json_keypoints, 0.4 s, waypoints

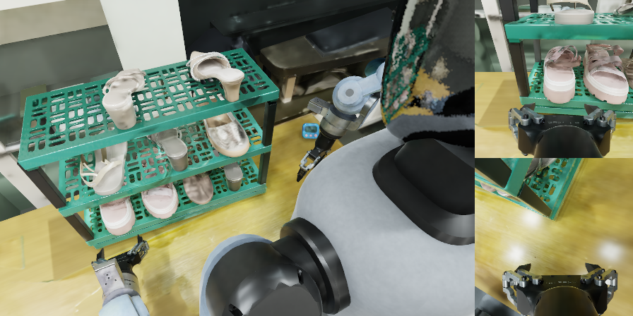R 332 -177 168, 0 27 -96, 36 -90 -25, 103. L 387 405 128, 87 -2 -50, -2 -100 -1, 95. Camera -70 266 887, 59 -29 -75, -44 -90 0
{"right": {"points": [331.5, -208.9, 283.3, 309.5, -121.6, 182.8, 354.2, -232.6, 152.4]}, "left": {"points": [283.0, 406.6, 188.1, 385.7, 347.4, 127.8, 388.4, 462.1, 128.9]}}

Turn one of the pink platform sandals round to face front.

{"right": {"points": [355.3, -185.1, 276.8, 319.0, -100.3, 178.3, 363.6, -210.3, 144.5]}, "left": {"points": [282.7, 406.7, 187.0, 385.3, 347.3, 126.6, 388.0, 462.4, 127.6]}}
